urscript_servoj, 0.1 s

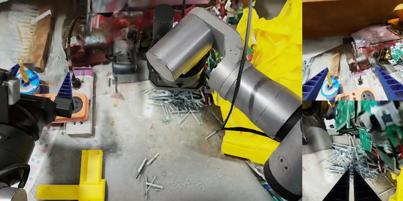R joints -76 -19 59 -53 -60 78 -41, 478 -52 39, 17 0 -98, -2 -100 -1, 10. L joints 11 11 1 -133 16 40 94, 445 227 192, 96 -13 -26, -14 -99 -2, 103. Camera 148 -2 835, 35 1 -94, 3 -100 0
servoj([-1.3200, -0.3297, 1.0244, -0.9190, -1.0455, 1.3640, -0.7137]) # right
rq_move(230) # right
servoj([0.1903, 0.1957, 0.0161, -2.3263, 0.2770, 0.6913, 1.6470]) # left
rq_move(0) # left

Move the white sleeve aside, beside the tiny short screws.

servoj([-1.3209, -0.3469, 1.0219, -0.9595, -1.0477, 1.3838, -0.6939]) # right
rq_move(231) # right
